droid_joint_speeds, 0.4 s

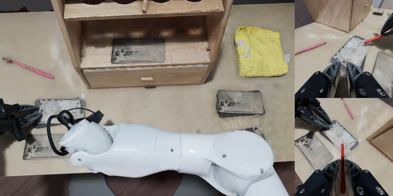R joints -29 -89 -1 -82 106 42 -54, 386 194 55, 33 33 -89, 72 -69 1, 11. L joints 78 -38 -73 -64 -19 1 -62, 448 349 19, 43 -61 -67, -83 -56 -1, 19. Camera 234 8 835, 30 -3 -96, -4 -100 2

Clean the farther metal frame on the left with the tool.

[0.04, -0.11, -0.06, 0.18, -0.08, -0.05, 0.23, 1.00, 0.00, 0.00, 0.00, 0.00, 0.00, 0.00, 0.00, 0.77]
